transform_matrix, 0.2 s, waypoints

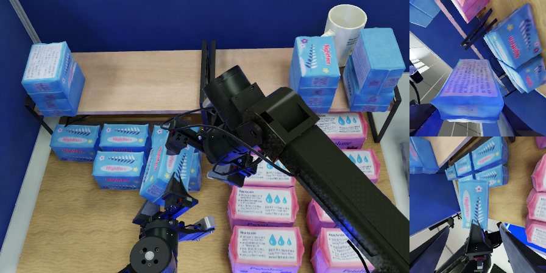R 341 72 258, 11 60 -79, -14 -78 -61, 88. L 329 127 194, 100 6 -8, -10 62 -78, 72. Camera 5 -5 859, 54 8 -83, 5 -100 -6
right matrix: 0.984 -0.144 0.109 0.341 -0.181 -0.780 0.599 0.072 -0.001 -0.609 -0.793 0.258; gripper: 0.088
left matrix: -0.001 -0.099 0.995 0.329 -0.785 0.616 0.061 0.127 -0.619 -0.781 -0.078 0.194; gripper: 0.072

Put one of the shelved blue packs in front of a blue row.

right matrix: 0.984 -0.144 0.109 0.341 -0.180 -0.779 0.600 0.072 -0.002 -0.610 -0.792 0.258; gripper: 0.089
left matrix: 0.011 -0.103 0.995 0.329 -0.782 0.619 0.073 0.128 -0.624 -0.778 -0.074 0.195; gripper: 0.031
